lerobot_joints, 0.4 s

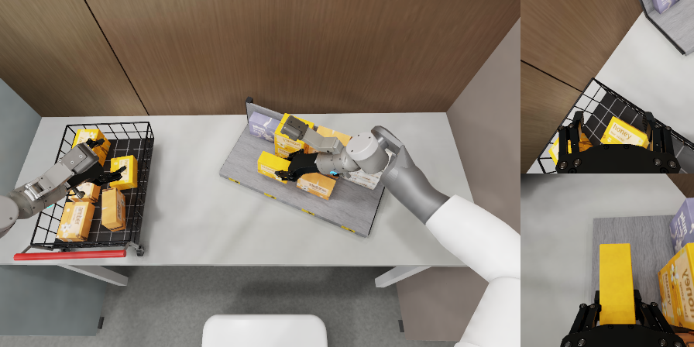R joints 82 41 -91 -80 64 33 32, 542 -57 124, 28 65 -71, 91 -42 -3, 34. L joints 34 88 -33 -105 -44 14 -29, 514 349 239, 77 -38 -52, -63 -57 -52, 71. Camera 139 -25 879, 45 3 -89, 0 -100 -3
{"right_j1.pos": 82.4, "right_j2.pos": 41.2, "right_j3.pos": -91.4, "right_j4.pos": -79.5, "right_j5.pos": 63.8, "right_j6.pos": 32.8, "right_j7.pos": 32.3, "right_grip.pos": 46, "left_j1.pos": 34.1, "left_j2.pos": 87.8, "left_j3.pos": -32.6, "left_j4.pos": -104.9, "left_j5.pos": -43.8, "left_j6.pos": 13.9, "left_j7.pos": -29.5, "left_grip.pos": 99}

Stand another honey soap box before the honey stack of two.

{"right_j1.pos": 81.9, "right_j2.pos": 42.1, "right_j3.pos": -91.9, "right_j4.pos": -80.3, "right_j5.pos": 62.6, "right_j6.pos": 31.7, "right_j7.pos": 30.9, "right_grip.pos": 0, "left_j1.pos": 40.9, "left_j2.pos": 99.8, "left_j3.pos": -29.7, "left_j4.pos": -94.0, "left_j5.pos": -75.5, "left_j6.pos": 21.4, "left_j7.pos": -11.9, "left_grip.pos": 100}
